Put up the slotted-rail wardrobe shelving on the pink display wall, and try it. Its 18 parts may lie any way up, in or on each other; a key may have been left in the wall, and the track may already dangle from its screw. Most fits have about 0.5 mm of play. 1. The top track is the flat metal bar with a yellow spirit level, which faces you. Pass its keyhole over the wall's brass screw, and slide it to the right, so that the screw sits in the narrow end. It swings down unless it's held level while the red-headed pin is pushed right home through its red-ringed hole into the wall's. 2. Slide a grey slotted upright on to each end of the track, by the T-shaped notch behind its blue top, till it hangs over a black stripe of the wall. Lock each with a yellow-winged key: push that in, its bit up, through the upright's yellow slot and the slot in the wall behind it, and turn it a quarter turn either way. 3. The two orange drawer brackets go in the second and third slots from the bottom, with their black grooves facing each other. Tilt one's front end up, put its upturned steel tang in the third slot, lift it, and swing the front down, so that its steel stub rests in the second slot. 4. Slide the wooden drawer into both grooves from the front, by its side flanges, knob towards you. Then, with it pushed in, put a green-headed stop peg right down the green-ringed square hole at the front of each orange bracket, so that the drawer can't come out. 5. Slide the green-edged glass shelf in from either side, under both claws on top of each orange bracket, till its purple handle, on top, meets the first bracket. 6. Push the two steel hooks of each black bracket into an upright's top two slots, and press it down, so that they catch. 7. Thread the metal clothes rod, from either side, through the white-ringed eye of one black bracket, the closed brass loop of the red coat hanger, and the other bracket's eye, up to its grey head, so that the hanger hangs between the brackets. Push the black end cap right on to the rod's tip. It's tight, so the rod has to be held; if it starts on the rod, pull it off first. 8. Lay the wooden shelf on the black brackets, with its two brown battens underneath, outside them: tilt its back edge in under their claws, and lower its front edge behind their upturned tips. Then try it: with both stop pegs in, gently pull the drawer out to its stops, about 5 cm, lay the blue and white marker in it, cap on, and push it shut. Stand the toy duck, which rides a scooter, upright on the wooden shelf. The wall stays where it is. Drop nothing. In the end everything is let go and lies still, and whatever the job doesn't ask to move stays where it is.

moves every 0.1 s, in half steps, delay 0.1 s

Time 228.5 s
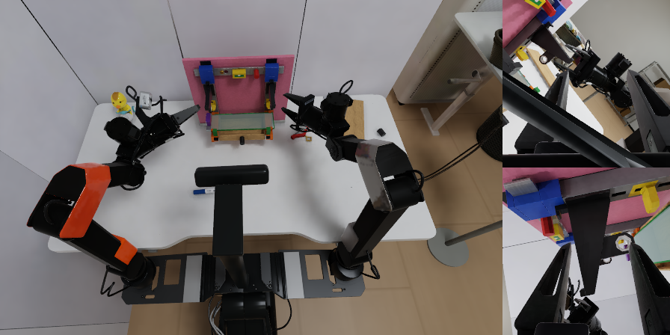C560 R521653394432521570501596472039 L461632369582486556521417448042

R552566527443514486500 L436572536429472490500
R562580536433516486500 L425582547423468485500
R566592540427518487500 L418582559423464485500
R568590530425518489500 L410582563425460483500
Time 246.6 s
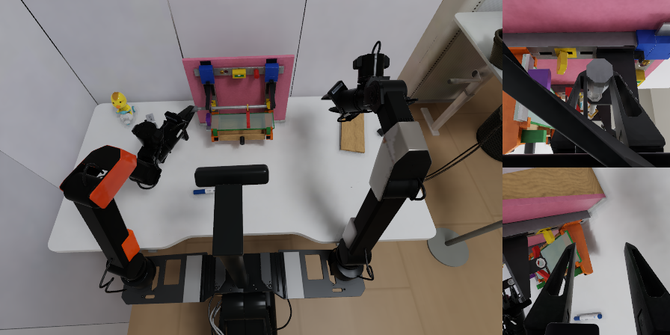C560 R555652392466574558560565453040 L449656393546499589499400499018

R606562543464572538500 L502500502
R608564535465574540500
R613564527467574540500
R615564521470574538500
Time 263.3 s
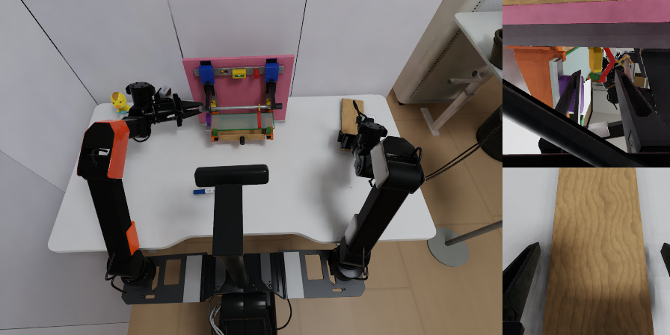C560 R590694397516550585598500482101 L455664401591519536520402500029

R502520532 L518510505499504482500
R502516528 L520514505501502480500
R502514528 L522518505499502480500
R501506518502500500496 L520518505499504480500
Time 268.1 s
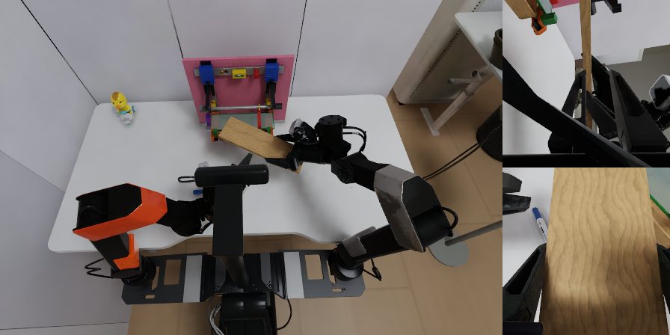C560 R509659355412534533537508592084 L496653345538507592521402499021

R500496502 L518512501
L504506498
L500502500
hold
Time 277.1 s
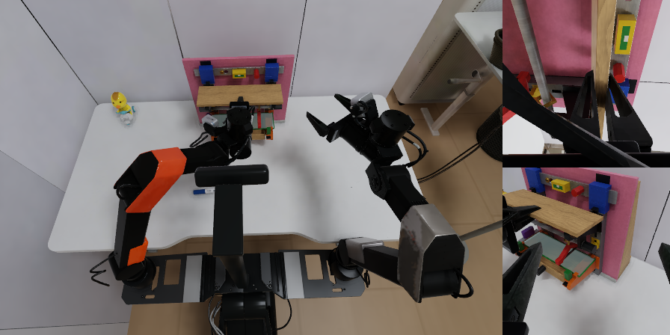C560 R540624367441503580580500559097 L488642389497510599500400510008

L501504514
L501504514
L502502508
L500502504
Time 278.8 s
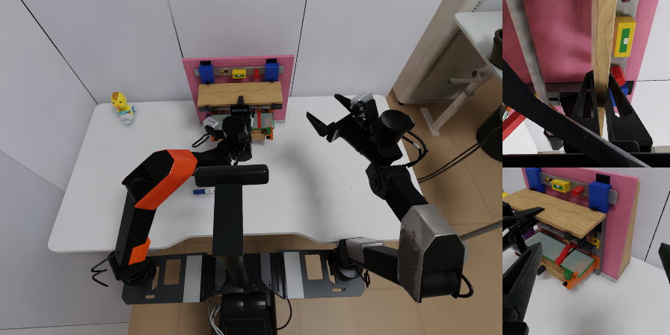C560 R540624367441503580580500559097 L488643391496498600500400498008

hold
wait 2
L500498498500500498518
L498496500500500498518
L500500472500500500514
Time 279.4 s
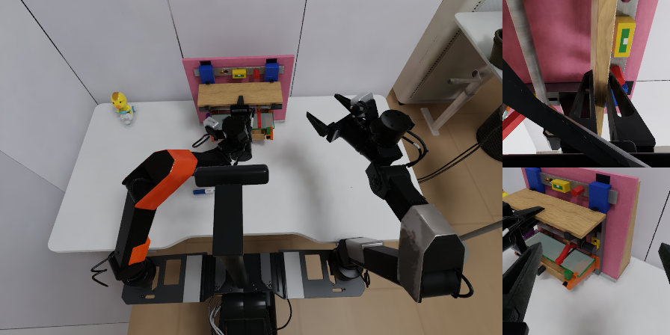C560 R540624367441503580580500559097 L488643391497498600500400498016

L502504442
L504502430
L506498432
L502496460
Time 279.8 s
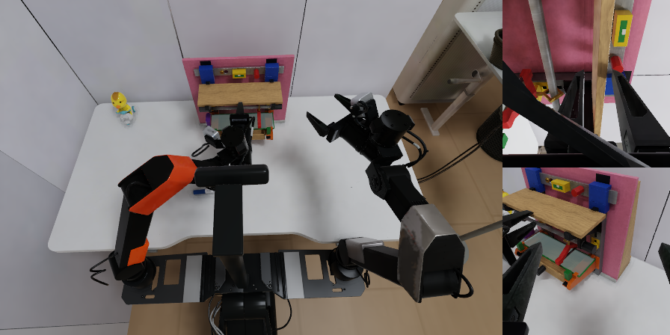C560 R540624367441503580580500559097 L488644383496498600499400498024

L503498482
L500498496
hold
hold
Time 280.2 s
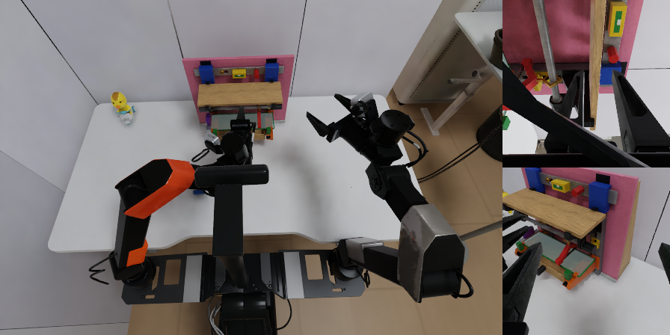C560 R540624367441503580580500559097 L489644379498497600499400497024

hold
R484520507509498481460 L501496488494508504512
R465540516516494461460 L503492478486518507512
R439568522522486437460 L490506469471534508507
R424588525527482422469 L478522463460542506500
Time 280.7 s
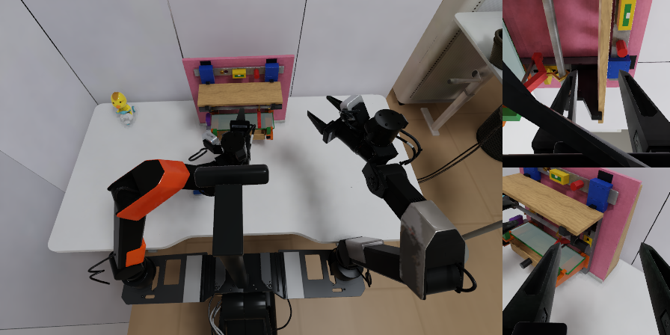C560 R537627369441506580578478559059 L490646377506506600504400506035

R415596515529476418481 L449556457442538500500
R414596505529472418493 L429580456430532496500
R414594495531470420500 L413590445424520493500
R415592489533466420500 L410588436424508491500
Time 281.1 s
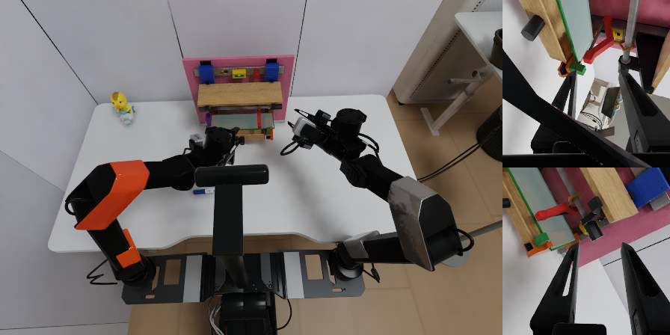C560 R522644372438523575540427555035 L484661367534546582510411545036

R417592483533462422500 L411580422425500489500
R421586481535462424500 L413576414423494487500
R423586485535458426500 L417570415421488485500
R422584491535456426500 L421564419421482485500
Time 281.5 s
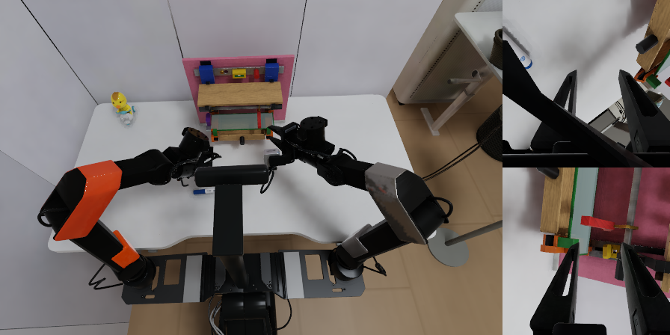C560 R507660369438539568480408534035 L469678351542579545506448585036

R431578512532460434500 L435556442433480488500
R436568526527464446500 L446550463443480488500
R454554529518474461500 L463536480459482489500
R467542522512482473500 L471530486468484494500
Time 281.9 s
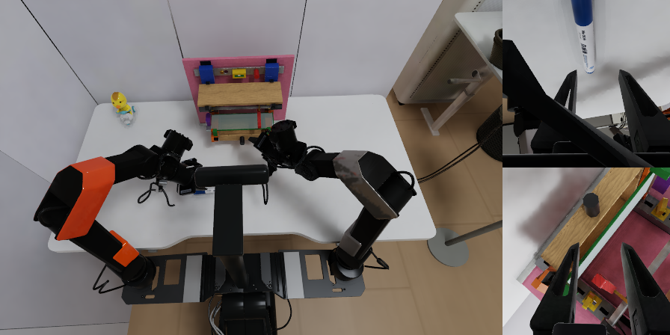C560 R495674372441551562437423503035 L459687339548587513494488599036

R481520511505490486500 L484516493484492497500
R492506503 L492508498494496500500
L498504498
hold
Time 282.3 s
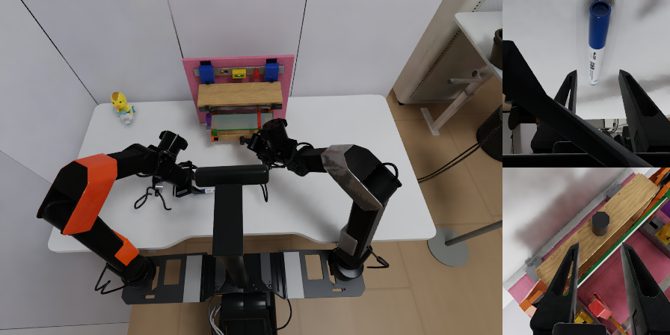C560 R492677374442554561430428497035 L456690338549587507489498599036

hold
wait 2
R488510505 L512512503496500498500
R477518513502496498500 L522524505
R473524516 L524536503
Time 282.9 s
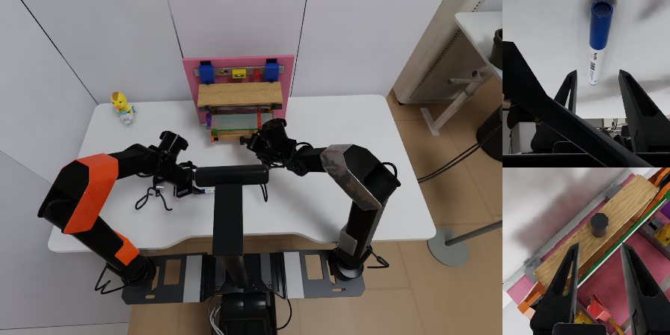C560 R491678374442554560430429496035 L457691339550587507488499599036

R477522521 L520538499
R481516521 L518534497
R483514521 L516530499
R489510513 L508520498498502502494
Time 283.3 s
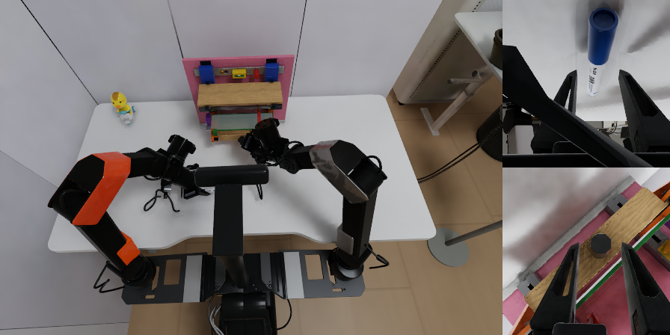C560 R487682378441555560429430495035 L461697339550586506488500599036

R496504506 L502512498498500502494
R498500502500500500493 L500506500500500502489
R498498502500500502493 L502502500500500502492
R500498502502500502491 L502502500500500502495
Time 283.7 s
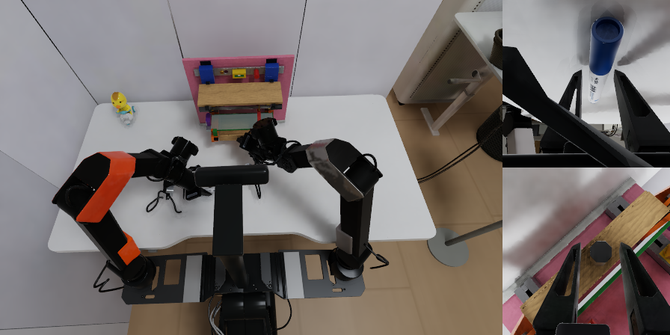C560 R486683379441554560429429495031 L462699339550587505488501599025

R500502502500500500494
R500502502500500500480 L500500500500500500483
R500502500500500500483 L500500500500500500483
R500502500500500500492 L500500500500500500492
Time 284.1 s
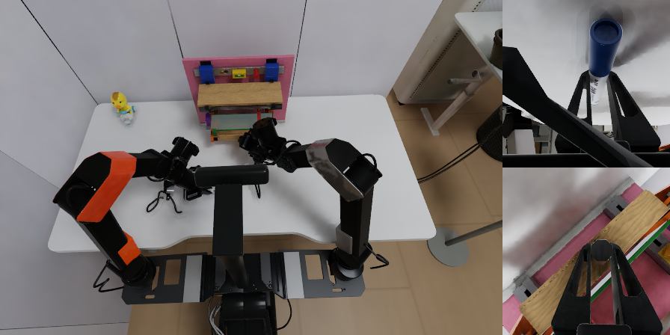C560 R485683379441554560430429495016 L462699339549587505488501599014

R500500500500500500492 L500500500500500500492
R498498502500500500492 L500500500500500500492
hold
hold
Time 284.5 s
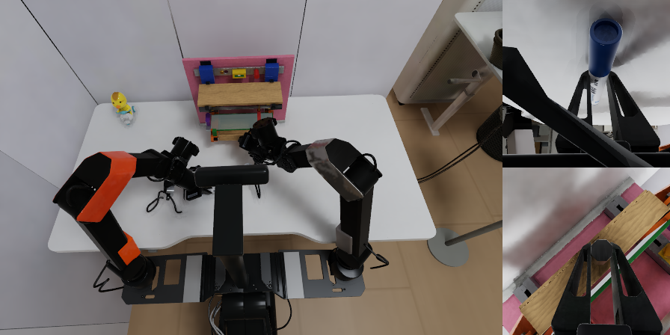C560 R485683379441554560429429495016 L462699339549587505488501599014

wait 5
R500500496
R498500492
R501500490
R499500488
R501500484
R501500480
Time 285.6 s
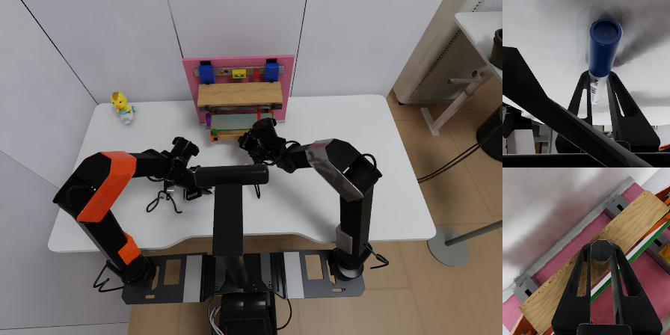C560 R485683379442554560429429495016 L462699339549587505488501599014

R501500478
R501500480
R501500480
R501500480
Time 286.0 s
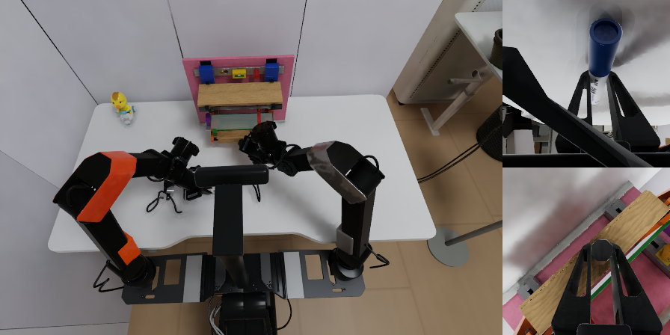C560 R486683376442554560429430495016 L462699339549587505488501599014

R501500482
R501500482
R501500480
R501500478
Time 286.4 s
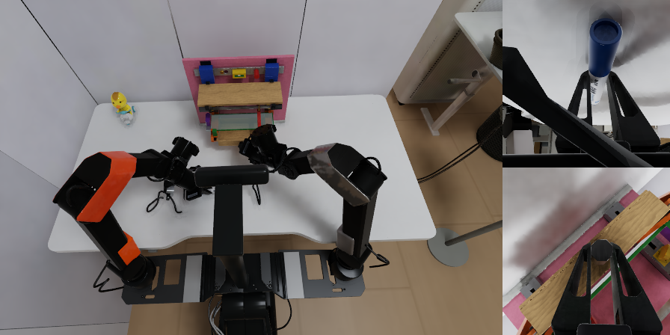C560 R486683373442554560429430495016 L462699339549587505488501599014

R501500478
R501500480
R501500480
R501500480
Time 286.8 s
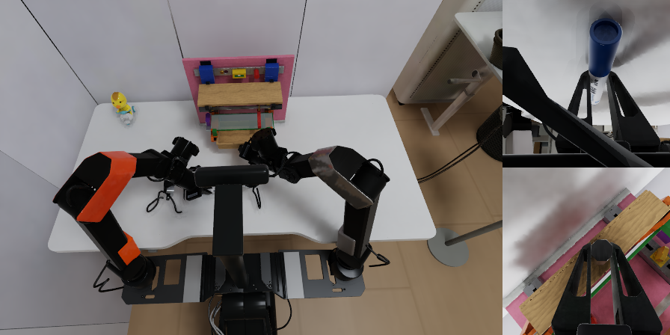C560 R486683370442554560429430495016 L462699339549587505488501599014

R501498482
R501500486
R501500488
R501498488
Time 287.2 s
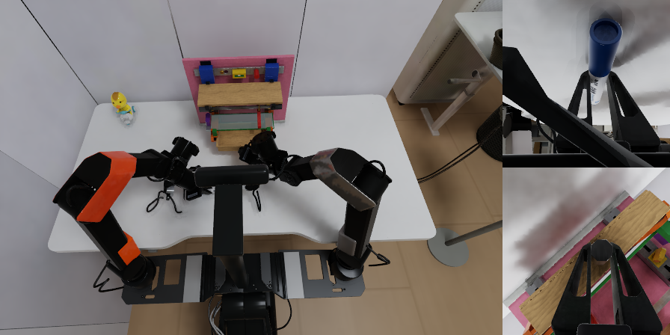C560 R486683368442554560429430495016 L462699339549587505488501599014

R501498488
R501500488
R501500488
R501500488
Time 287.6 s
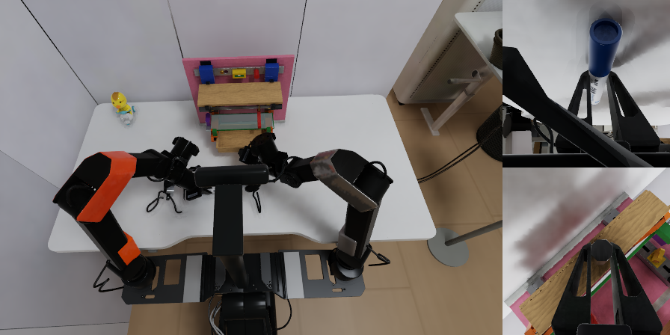C560 R486683367442554560429430495016 L462699339549587505488501599014

R501498488
R501498488
R500500500
R500500500
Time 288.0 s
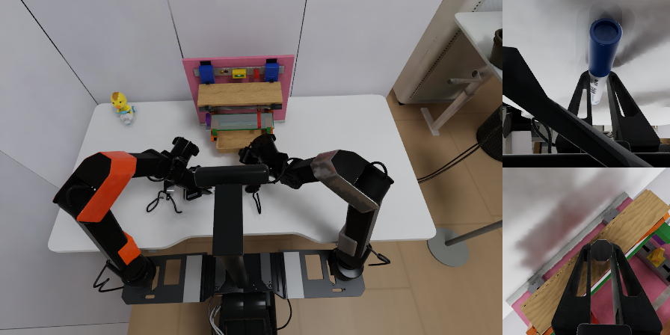C560 R486683366442554561429430495016 L462699339549587505488501599014

hold
hold
hold
L490474503
L478448507502502500490
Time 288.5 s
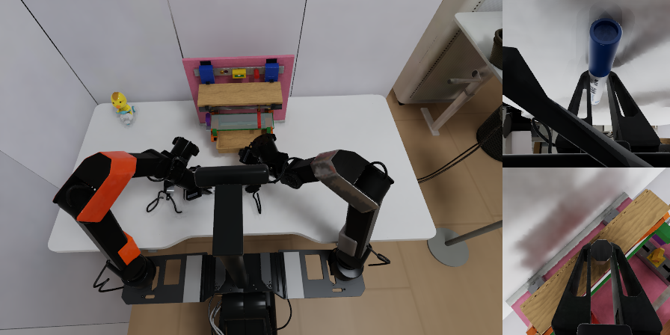C560 R486683366442554560429429495016 L461699338549587503489503599014

L476426525514502497490
L480416539526502496490
L480400557544506499490
L480386571558508500490
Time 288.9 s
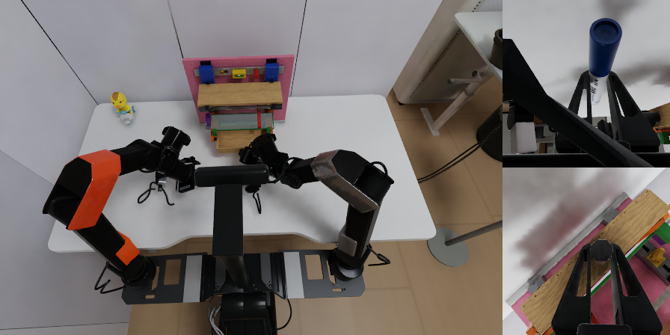C560 R486683366442554560429429495016 L458687343549587511492492599014

L506388595562508500490
L531398610562506502490
L573448609544504501490
L604498595524504499490
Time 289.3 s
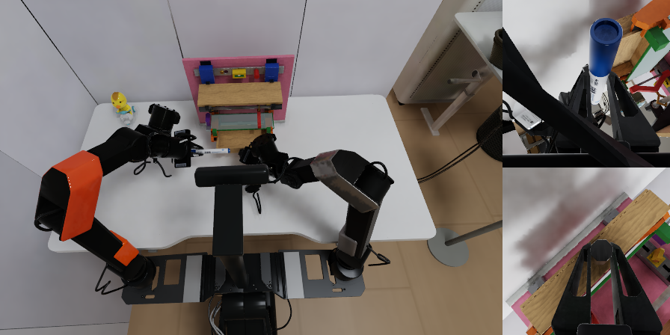C560 R486683366442554560429429495016 L459667362549576543496453588014

L608534569510504501490
L599546548504504502490
L576538527
L563528514
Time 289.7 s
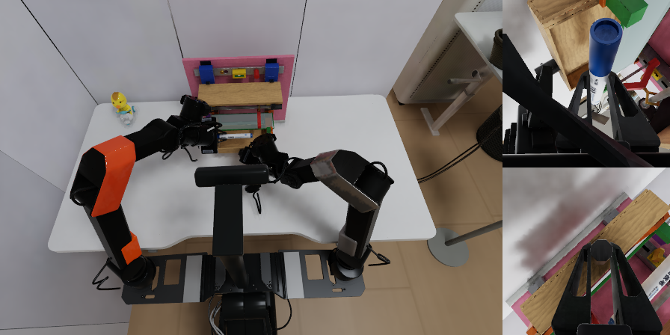C560 R486683366442554560429429495016 L479670375549572549497445583014

L540520506
L526512506
L512506505
L508502502
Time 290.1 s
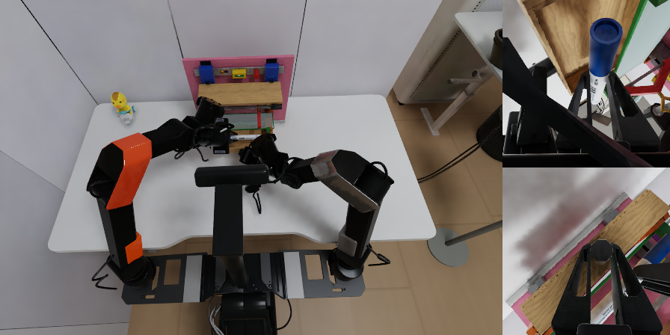C560 R486683366442554560429429495016 L484673376549572548498445584014

L504500500
hold
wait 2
L500502504
L500508506
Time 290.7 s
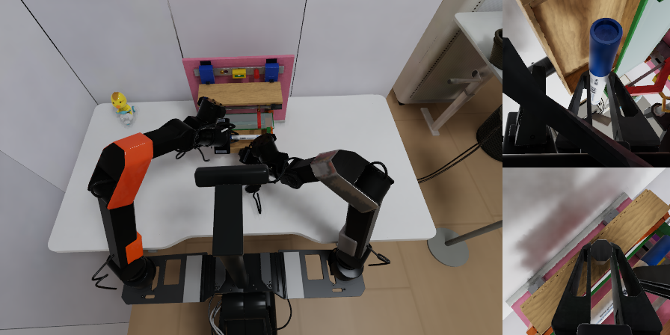C560 R486683366442554560429429495016 L484673376549572549498445584014

L498514508
L496518508
L496514506
L496512508
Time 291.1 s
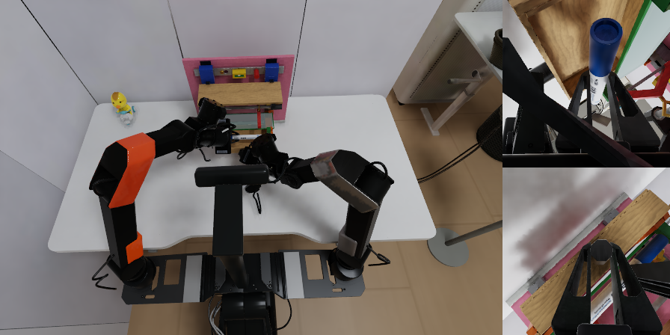C560 R486683366442554560429429495016 L485675377549572549497445583014

L498514508
L497516510500498500490
L495518510
L496518508
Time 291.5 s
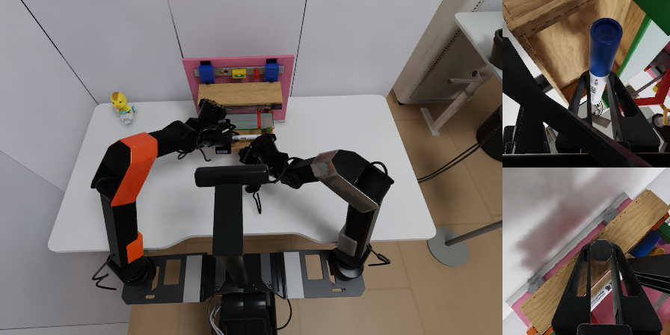C560 R486683366442554560429429495016 L484677378549571550497444583014

L496518508
L498518506
L498518506
L498518506
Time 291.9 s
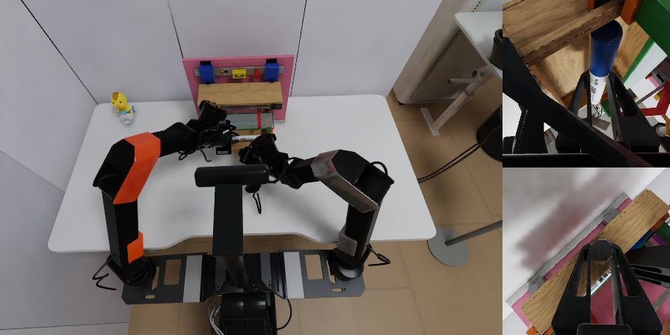C560 R486683366442554560429429495016 L484680380549571550496444583014

L498516506
L498510504
L498504502
hold
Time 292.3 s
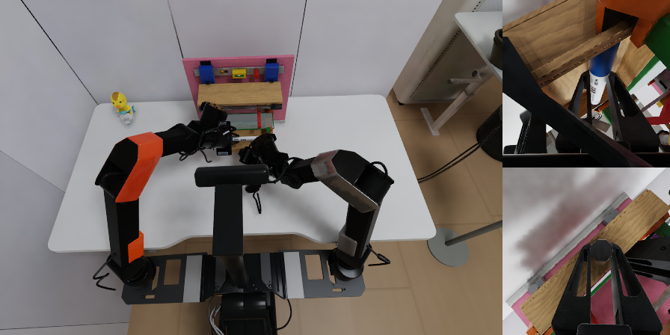C560 R486683366442554560429429495016 L484682380549572550496445583014

hold
hold
hold
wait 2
L502500500500500500514
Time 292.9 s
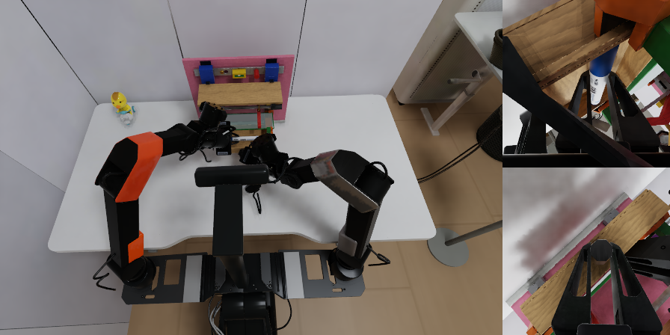C560 R486683366442554560429429495016 L484682381549572550497445583014

L502498500500502500508
L495482488500502500505
L485466479
L480452471
